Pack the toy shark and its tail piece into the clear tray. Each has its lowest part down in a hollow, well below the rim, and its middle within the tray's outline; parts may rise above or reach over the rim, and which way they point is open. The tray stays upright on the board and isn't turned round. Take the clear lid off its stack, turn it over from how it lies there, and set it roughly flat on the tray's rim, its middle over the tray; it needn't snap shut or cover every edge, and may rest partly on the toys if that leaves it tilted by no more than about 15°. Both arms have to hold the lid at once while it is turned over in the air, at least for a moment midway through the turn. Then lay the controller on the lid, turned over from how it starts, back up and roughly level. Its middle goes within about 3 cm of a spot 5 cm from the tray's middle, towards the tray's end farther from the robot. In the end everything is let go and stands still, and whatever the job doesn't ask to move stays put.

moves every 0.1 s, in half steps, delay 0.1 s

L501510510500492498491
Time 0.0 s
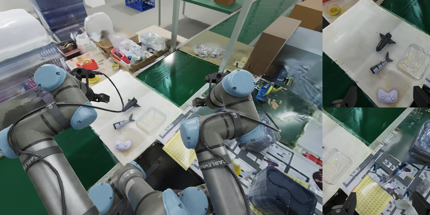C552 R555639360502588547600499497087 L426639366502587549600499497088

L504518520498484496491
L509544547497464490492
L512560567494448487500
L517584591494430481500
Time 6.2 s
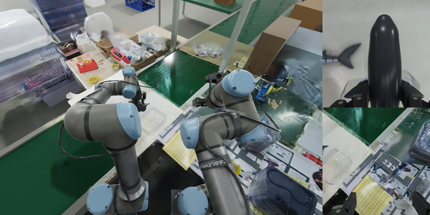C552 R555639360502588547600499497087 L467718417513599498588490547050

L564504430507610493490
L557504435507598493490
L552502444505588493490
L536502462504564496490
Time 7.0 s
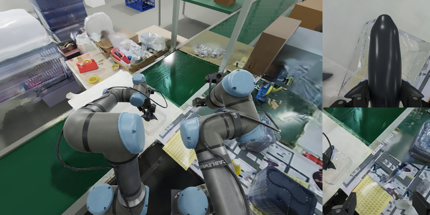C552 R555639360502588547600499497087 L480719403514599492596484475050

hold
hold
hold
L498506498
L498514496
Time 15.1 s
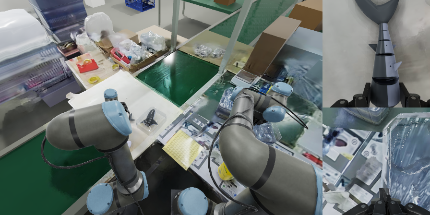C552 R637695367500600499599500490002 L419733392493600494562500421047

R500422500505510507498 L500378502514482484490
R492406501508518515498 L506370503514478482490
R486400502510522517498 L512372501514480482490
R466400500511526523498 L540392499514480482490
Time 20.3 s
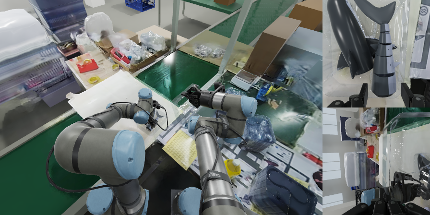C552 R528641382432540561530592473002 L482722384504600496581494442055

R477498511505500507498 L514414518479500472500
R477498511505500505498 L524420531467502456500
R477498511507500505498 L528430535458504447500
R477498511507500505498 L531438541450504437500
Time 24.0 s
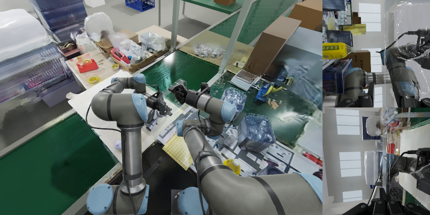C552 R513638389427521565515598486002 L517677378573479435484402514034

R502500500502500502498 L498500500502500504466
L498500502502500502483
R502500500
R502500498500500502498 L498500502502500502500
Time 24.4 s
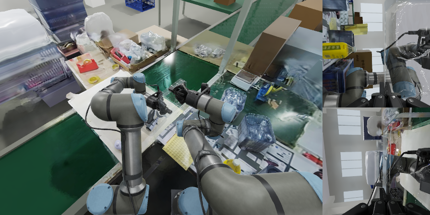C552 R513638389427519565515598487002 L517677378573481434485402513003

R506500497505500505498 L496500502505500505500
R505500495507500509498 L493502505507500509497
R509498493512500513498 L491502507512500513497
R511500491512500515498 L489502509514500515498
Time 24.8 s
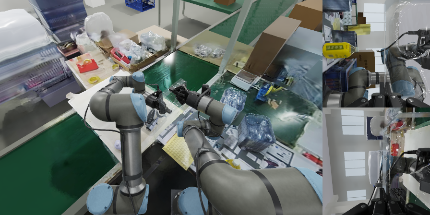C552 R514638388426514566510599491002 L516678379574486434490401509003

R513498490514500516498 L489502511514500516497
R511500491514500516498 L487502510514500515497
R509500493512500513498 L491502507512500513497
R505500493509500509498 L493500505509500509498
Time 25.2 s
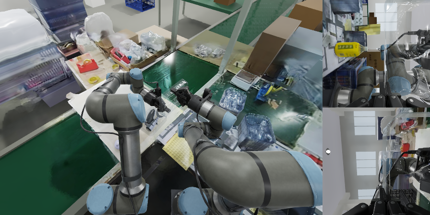C552 R516638387425500567500600500002 L514678380575499433499400501003

R504500498 L496500502505500505498
hold
hold
hold
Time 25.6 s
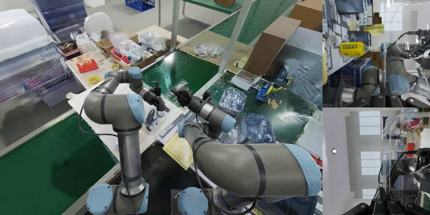C552 R516638386425498567498600501002 L514678381574502433501400499003

hold
R502500500500500500533
R502500500500500500533
R500500500500500500533 L498500502
R500500498500500500519
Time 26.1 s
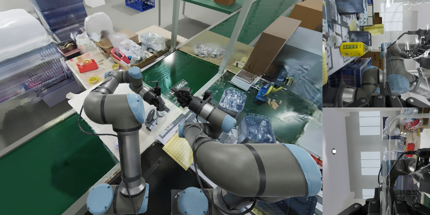C552 R516638386426498567498600501030 L514678381575502433501400499003

R504500496500500500506 L493500507
R509500491 L487500512
R520502482498500496500 L469504524502500504498
R529502474495500495500 L454510534507500509497
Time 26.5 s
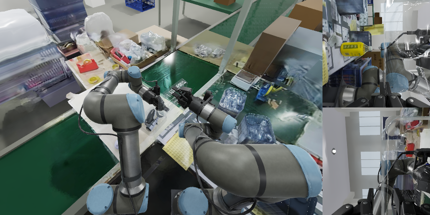C552 R518638385426499567499600501035 L511678383574503433502400498003

R537508468486500484500 L429522545519498524498
R538512463479500476500 L415530550530498537498
R534514464472500467500 L401538552542496551497
R531514470470500467500 L397542548547498557498
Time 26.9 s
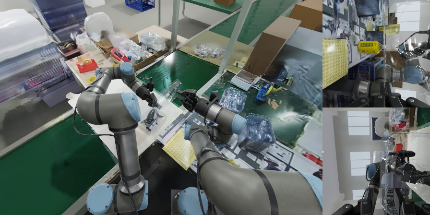C552 R524640379427516566512599489035 L497683391572529437522404482003

R522510479477500473500 L395546546549496561498
R516504486484500482500 L395548546549498561497
R507502493493500491500 L401550546552496562498
L404552543552496562497
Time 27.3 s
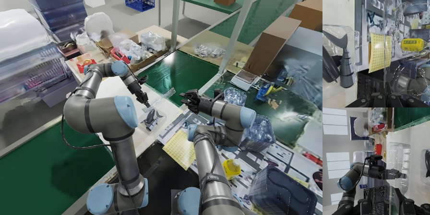C552 R527642376430534563525594477035 L478692400553571454556430455003

L418562538551496560497
L429572532549498561498
L452578524545498555497
L466576516540498550498
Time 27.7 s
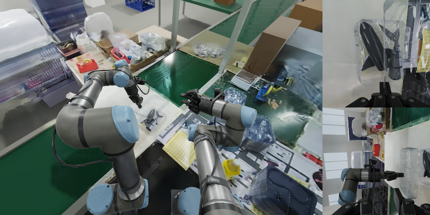C552 R528642376430534563525594477035 L463706406517597485577477440003

L483558508528498535498
L490542503521500524498
L498518502509500511498
L502508500
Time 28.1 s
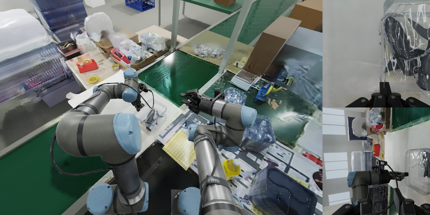C552 R527642376430534563525594477035 L461713407503600497579496439003

hold
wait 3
L502506500
L502512500
L502524500
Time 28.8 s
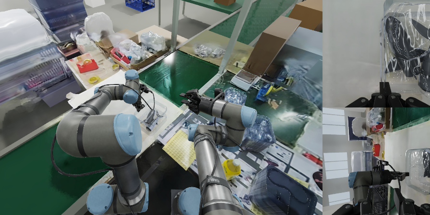C552 R527642376430534563525594477035 L462714407503600497579496439003

L504532498
L504542498
L504544498
L502544498
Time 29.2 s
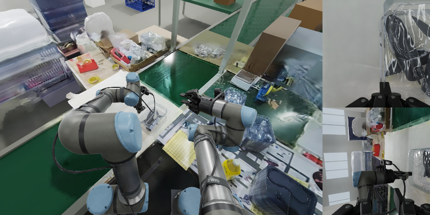C552 R527641376430534563525594477035 L462720407503600497579496439003

L502538498
L502530498
L502522500
L500514500
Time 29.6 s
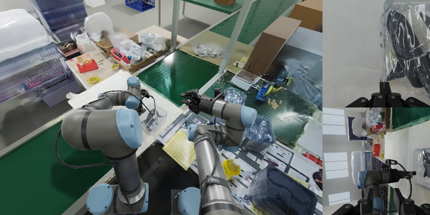C552 R527641376430534563525594477035 L462725407503600497579496439003

L500510500
L500506498
L500504498
hold
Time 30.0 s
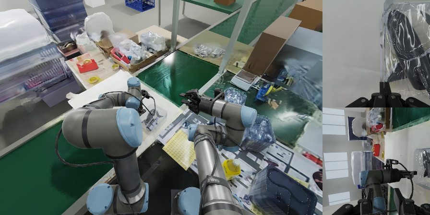C552 R527641376430534563525594477035 L463726407503600497579496439003

hold
hold
L500502500500500500540
L500500500500500500540
L500490500500500500540
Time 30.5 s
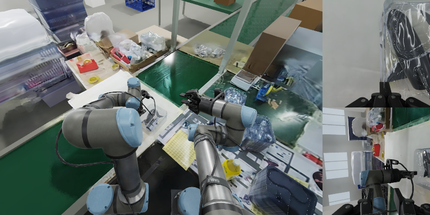C552 R527641376430534563525594477035 L463727407503600497579496439016

L500480500500500500540
L496454496500502500540
L493438491502504500540
L476430467502518500532
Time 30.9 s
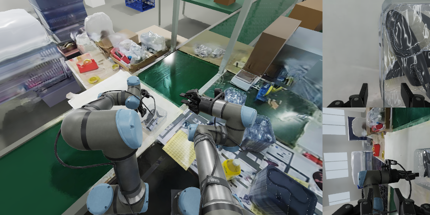C552 R527641376430534563525594477035 L462721406503600496578495438069

L461436444502528500519
L437458409502548500505
L425476390504558502500
L415504375504568502500
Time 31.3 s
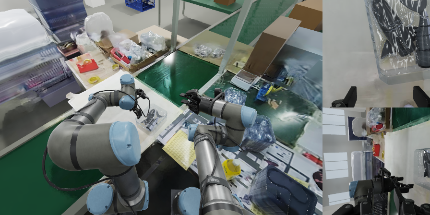C552 R527641376430534563525594477035 L451713389502600497556497417088

L415516375504568502500
L417542377502568502500
L422558382504570502500
L432570399504562502500
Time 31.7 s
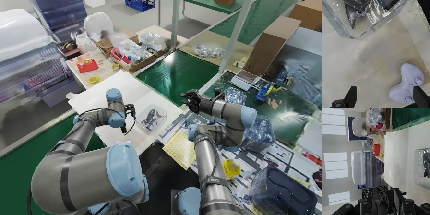C552 R527641376430534563525594477035 L438719369501600498521498402088

L442568412504556500500
L459552442502538500500
L473536461502528500500
L488514485500512502500
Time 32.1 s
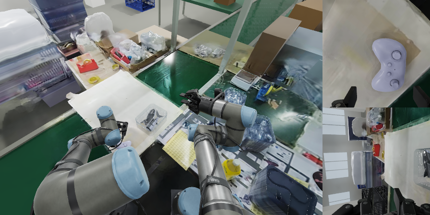C552 R527641376430534563525594477035 L429730356501600500492500400088

L495506495
hold
hold
hold
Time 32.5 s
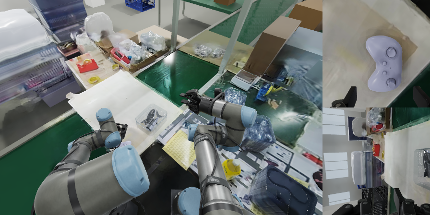C552 R527641376430534563525594477035 L429730355500600499490499400088

hold
L498504500
L498510500
L498526498500498500500
L498538496
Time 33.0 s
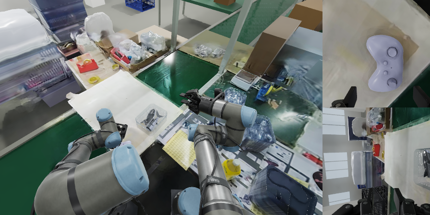C552 R527641376430534563525594477035 L429732356500600500490500400088

L500548496
L500550496
L500542498
L500534498
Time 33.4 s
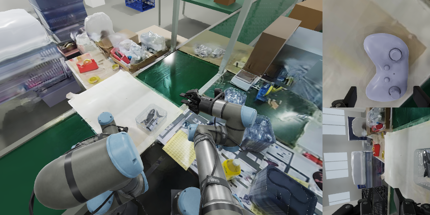C552 R527641376430534563525594477035 L429741355500600500491500400088

L500520498
L500514498
L500506498
L500504498
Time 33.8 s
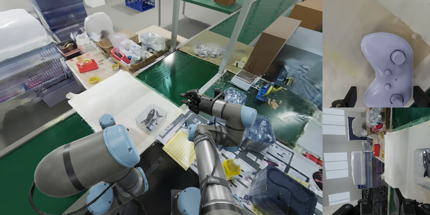C552 R527641376430534563525594477035 L429743355500600500491500400088

hold
hold
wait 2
R498500502500500500540 L500500500500500500460
R498502504502500502540 L500500500500500500460
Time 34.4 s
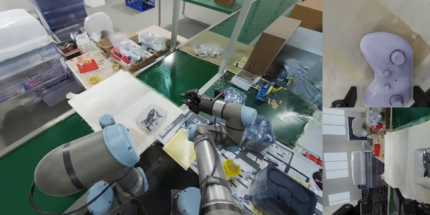C552 R527641376430534563525594477043 L429743355500600500491500400078

R499508508502500502540 L500500500500500500460
R499514510502500504529 L500498500500500500460
R499520512502500504516 L500488500500500500460
R498522514 L500478500500500500460
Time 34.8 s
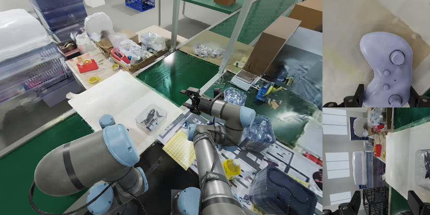C552 R527643378429532563524595479079 L429743355500600499491499400067

R498522516502500504500 L505448505498498498460
R498522516503500506500 L511426507494496497490
R498524516505500505500 L530396517479490490490
R498524516505500505500 L545384523466486486490
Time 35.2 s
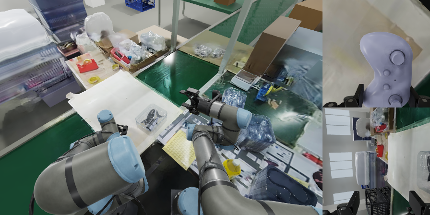C552 R527646381429528564521596481079 L431731356503600494494494400067

R498522516 L566372535449480480490
R498522514503500506500 L579372535441476477490
R498522514 L589376542435472475490
R498524514503500506500 L594380544435472475490
